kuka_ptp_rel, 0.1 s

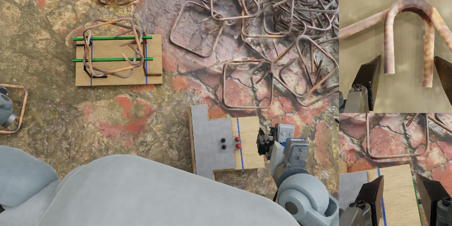R joints -67 14 -20 136 77 -16 45, 309 -209 266, 55 15 -82, 26 -96 0, 34. L joints 49 -21 58 -62 -154 -24 -13, 174 731 10, 18 55 -82, 95 -31 0, 54. Camera 108 20 1174, 18 6 -98, 31 -95 0

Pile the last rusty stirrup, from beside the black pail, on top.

R: GRIP(34.6)
L: PTP_REL {A1 1.30, A2 0.12, A3 -1.86, A4 -0.08, A5 0.95, A6 0.30, A7 -0.04}
L: GRIP(12.9)
